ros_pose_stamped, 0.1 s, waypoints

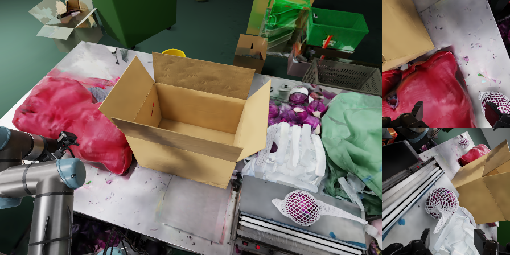R 484 -529 407, 13 79 -60, 49 48 73, 65. L 234 557 410, 36 15 -92, -91 27 -31, 87. Camera 107 -15 1093, 52 25 -82, 44 -90 0
right_pose: {position: {x: 0.4836, y: -0.5293, z: 0.4067}, orientation: {x: -0.254, y: -0.857, z: -0.445, w: 0.056}}
right_gripper: {position: 0.0655}
left_pose: {position: {x: 0.2340, y: 0.5571, z: 0.4100}, orientation: {x: -0.602, y: 0.773, z: -0.051, w: 0.191}}
left_gripper: {position: 0.0872}

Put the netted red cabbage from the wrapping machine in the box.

right_pose: {position: {x: 0.4890, y: -0.5295, z: 0.3708}, orientation: {x: -0.265, y: -0.844, z: -0.461, w: 0.070}}
right_gripper: {position: 0.0659}
left_pose: {position: {x: 0.1766, y: 0.6397, z: 0.3781}, orientation: {x: -0.754, y: 0.625, z: -0.084, w: 0.186}}
